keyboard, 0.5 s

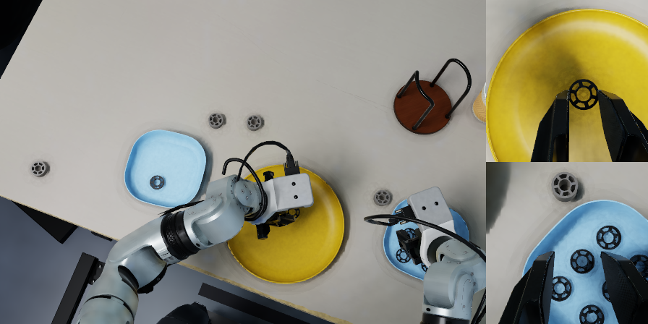R 273 969 180, -18 86 47, 94 0 34, 36. L 76 968 211, 57 82 5, 14 -3 -99, 23. Camera 1017, 0 96 29, 100 0 0

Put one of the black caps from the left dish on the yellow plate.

R> x1 L> d1 f1 s1 x7
